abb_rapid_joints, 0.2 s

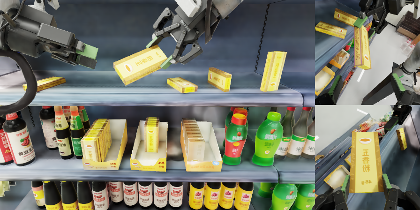R joints 6 -21 22 -126 54 126 -142, 432 31 454, 12 71 -70, 51 56 66, 57. L joints -45 -59 38 -156 -38 133 63, 366 171 452, 20 -91 -38, -86 -34 38, 86. Camera -74 27 520, 93 1 -37, 1 -100 0
T_ROB_R: MoveAbsJ [6.2,-20.5,21.6,-125.8,54.4,125.6,-142.0], vmax, fine, tool0;
T_ROB_R: g_MoveTo 57.2;
T_ROB_L: MoveAbsJ [-44.5,-58.5,37.8,-155.9,-38.1,133.2,62.7], vmax, fine, tool0;
T_ROB_L: g_MoveTo 85.6;

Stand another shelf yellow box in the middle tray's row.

T_ROB_R: MoveAbsJ [6.1,-27.2,20.9,-133.2,57.8,129.2,-137.0], vmax, fine, tool0;
T_ROB_R: g_MoveTo 42.6;
T_ROB_L: MoveAbsJ [-44.9,-56.0,31.1,-153.5,-31.9,134.8,64.6], vmax, fine, tool0;
